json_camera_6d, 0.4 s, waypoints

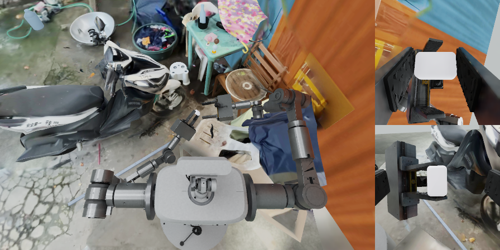R 104 -90 1231, -96 12 25, 2 -86 51, 94. L 53 -72 1259, 60 -80 -3, -59 -41 -69, 38. Camera 1843, -1 -47 -88
{"right": {"position": [0.104, -0.090, 1.231], "rotation": [-0.278, -0.494, -0.824, 0.021, -0.860, 0.509], "gripper": 0.094}, "left": {"position": [0.053, -0.072, 1.259], "rotation": [-0.542, -0.434, 0.720, -0.592, -0.411, -0.693], "gripper": 0.038}}

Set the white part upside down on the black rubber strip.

{"right": {"position": [0.104, -0.090, 1.231], "rotation": [-0.278, -0.495, -0.823, 0.022, -0.860, 0.510], "gripper": 0.094}, "left": {"position": [0.060, -0.075, 1.254], "rotation": [-0.540, -0.433, 0.722, -0.592, -0.414, -0.691], "gripper": 0.000}}
